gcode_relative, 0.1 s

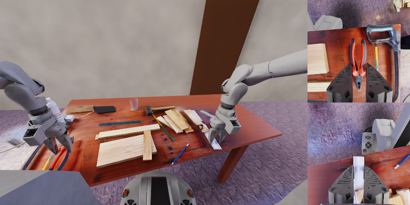R 217 -327 25, -3 1 -100, -5 100 1, 39. L 128 489 63, 0 0 -100, -18 98 0, 54. Base. Camera -240 26 562, 86 1 -51, 0 -100 -1

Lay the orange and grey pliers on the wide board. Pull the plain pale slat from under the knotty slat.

T1 G91 G1 X-5.7 Y-1.1 Z0.8 A-0.1 B0.5 C0.2 S26.6
T2 G91 G1 X1.0 Y-12.0 Z6.0 A-0.1 B0.1 C-0.3 S36.0
